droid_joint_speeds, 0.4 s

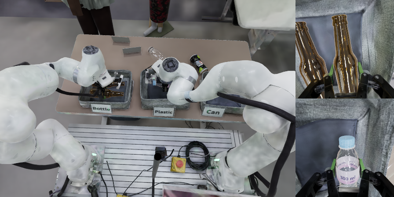R joints 32 6 11 -135 -27 151 -24, 423 -40 45, 30 1 -95, 95 3 31, 54. L joints -40 -19 26 -156 9 132 69, 342 308 38, -10 1 -99, -99 1 10, 54. Camera -178 29 1046, 44 2 -90, 4 -100 0

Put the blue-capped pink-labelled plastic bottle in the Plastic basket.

[0.00, 0.07, -0.01, 0.00, -0.07, 0.05, 0.06, 0.24, -0.01, 0.03, 0.00, 0.01, -0.02, 0.00, 0.00, 0.24]
